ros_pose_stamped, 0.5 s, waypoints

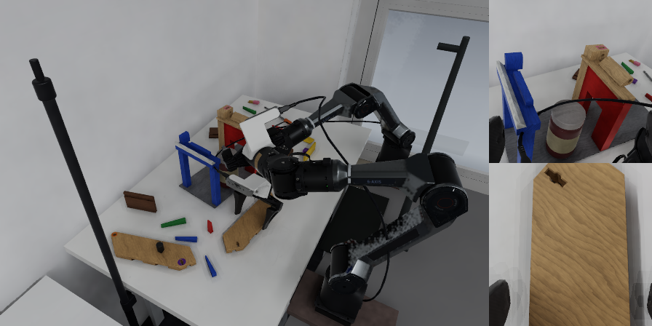R 284 192 33, 7 50 -87, 99 -12 0, 88. L 307 201 293, 75 -59 -28, -56 -80 21, 88. Camera -27 787 775, 38 -68 -63, -87 -49 0
right_pose: {position: {x: 0.2842, y: 0.1918, z: 0.0330}, orientation: {x: -0.723, y: -0.640, z: -0.196, w: 0.171}}
right_gripper: {position: 0.0877}
left_pose: {position: {x: 0.3074, y: 0.2005, z: 0.2927}, orientation: {x: 0.781, y: -0.178, z: 0.540, w: 0.258}}
left_gripper: {position: 0.0880}

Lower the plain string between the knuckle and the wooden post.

right_pose: {position: {x: 0.2868, y: 0.2047, z: 0.0187}, orientation: {x: -0.725, y: -0.636, z: -0.202, w: 0.174}}
right_gripper: {position: 0.0880}
